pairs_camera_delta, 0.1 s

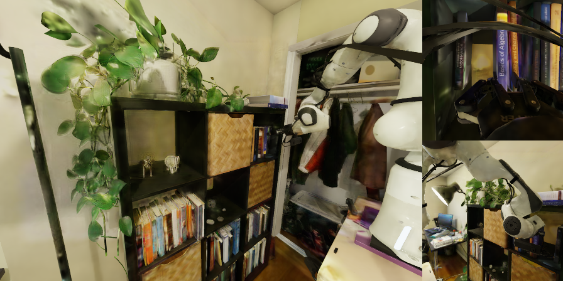R 422 -47 1030, -62 16 76, -76 10 -64, 38. Camera -46, 2 -98 -19

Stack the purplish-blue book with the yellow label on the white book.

position x=-15 y=+7 z=+24 rotation rx=+1.3 ry=-0.1 rz=+0.8
